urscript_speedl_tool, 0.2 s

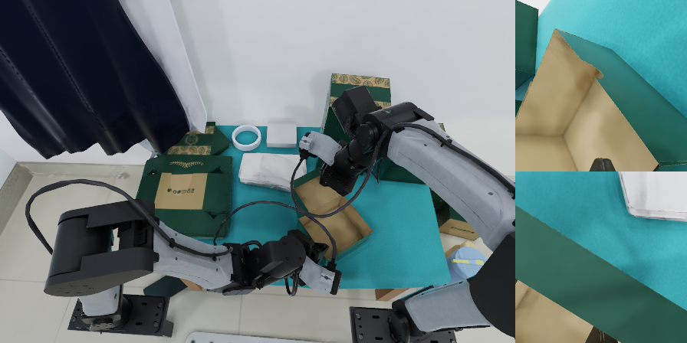R 127 578 348, -32 94 15, 49 3 87, 0. L 123 669 228, 78 47 41, -13 77 -63, 0. Camera 738, -3 84 55, 100 4 0

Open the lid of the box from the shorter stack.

speedl(in_tool([0.036, 0.030, 0.032, 0.02, -0.06, 0.01]), a=5) # right
rq_move(255) # right
speedl(in_tool([0.000, 0.000, 0.000, 0.00, 0.00, 0.00]), a=5) # left
rq_move(255) # left
